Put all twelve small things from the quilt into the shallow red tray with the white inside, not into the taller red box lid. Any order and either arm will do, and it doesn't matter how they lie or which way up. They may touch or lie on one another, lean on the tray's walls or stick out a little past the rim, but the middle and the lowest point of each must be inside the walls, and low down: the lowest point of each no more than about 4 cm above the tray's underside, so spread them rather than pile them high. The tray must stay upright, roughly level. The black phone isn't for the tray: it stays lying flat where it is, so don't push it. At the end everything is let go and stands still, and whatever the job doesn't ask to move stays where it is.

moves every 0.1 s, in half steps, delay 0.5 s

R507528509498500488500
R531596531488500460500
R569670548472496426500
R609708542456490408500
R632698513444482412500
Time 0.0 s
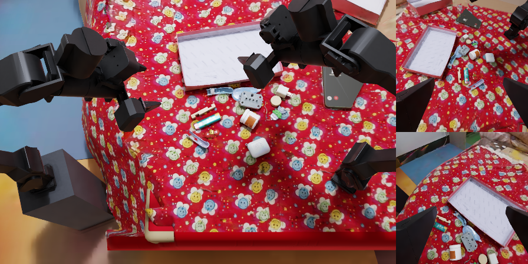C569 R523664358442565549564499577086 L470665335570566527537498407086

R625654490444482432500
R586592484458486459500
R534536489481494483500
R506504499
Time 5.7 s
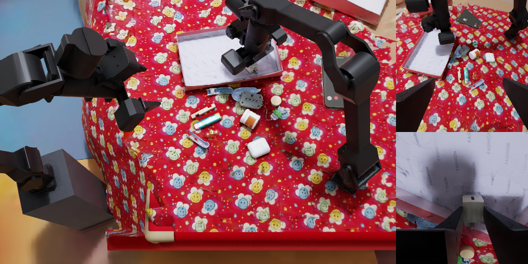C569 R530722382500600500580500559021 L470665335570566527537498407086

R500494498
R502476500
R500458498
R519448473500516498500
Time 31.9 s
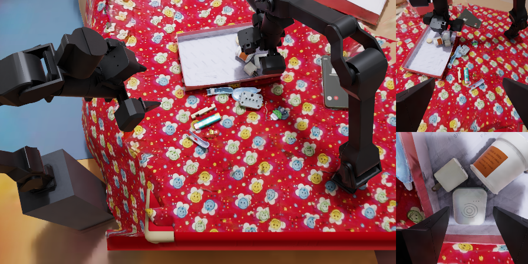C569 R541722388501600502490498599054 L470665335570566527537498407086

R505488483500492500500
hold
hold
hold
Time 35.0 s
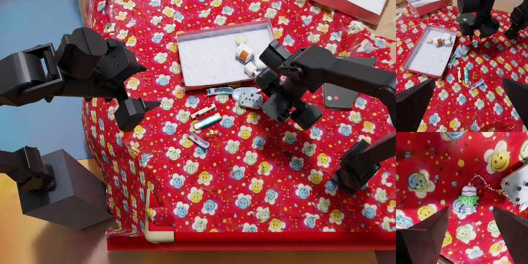C569 R550725347497600505433494574054 L470665335570566527537498407086

R500510500
R502506500
R502504498
R500502500500500500460
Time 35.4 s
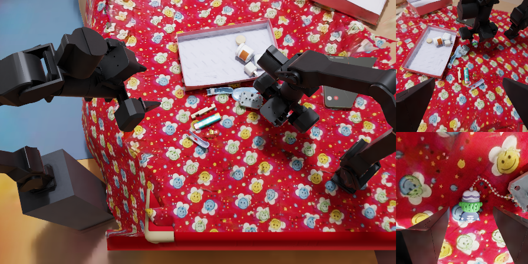C569 R550730347498600505434495575054 L470665335570566527537498407086

R500502500500500500460
R500500500500500500460
R502500500500502500476
R502502500500500500476
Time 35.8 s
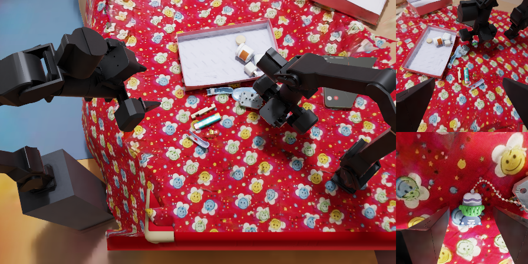C569 R550732347498600505434495575054 L470665335570566527537498407086

R500500500500500500476
R500476500
R500452500
R497416518498516498490
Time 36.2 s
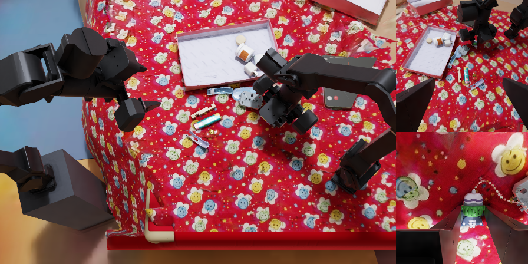C569 R550732347498600505434495575025 L470665335570566527537498407086

R497396532495532493490
R490400561494540497490
R489418581496540501490
R484426597500540502490
R485426595500540502490
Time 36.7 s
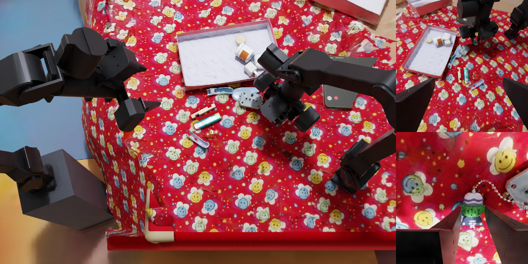C569 R550725348498600505435495576025 L470665335570566527537498407086

R491456557500526500490
R499486518500508500490
hold
hold
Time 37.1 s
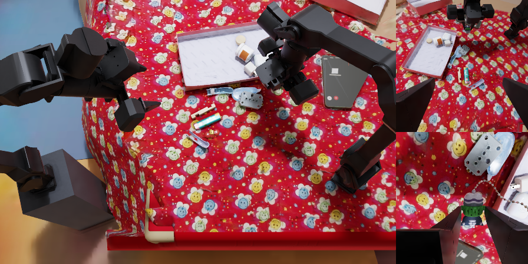C569 R547707361501600502457498590025 L470665335570566527537498407086

hold
hold
R496502510
R488510535500506500490
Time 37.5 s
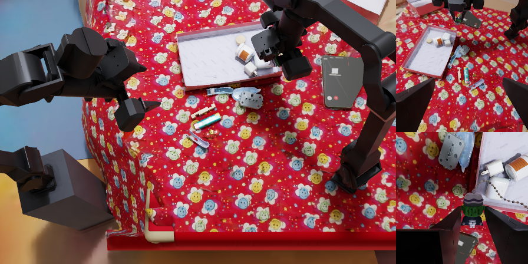C569 R546700370501600501471499596025 L470665335570566527537498407086

R479522565500510500490
R477538593500514500490
R477552604502516500490
R483562605502516500490
R489562593500516500490
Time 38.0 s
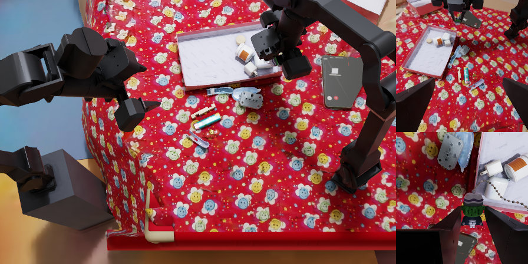C569 R545701372501600502471499596025 L470665335570566527537498407086

R494556574500512502490
R498536546500508500490
R499516518
R497502504
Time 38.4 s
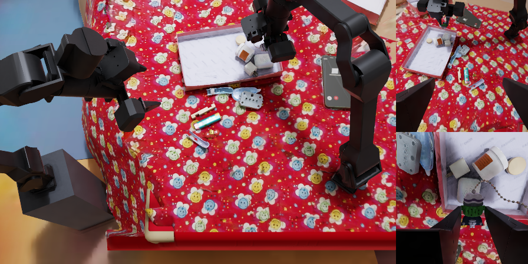C569 R541708387501600501479499598025 L470665335570566527537498407086

hold
hold
hold
hold
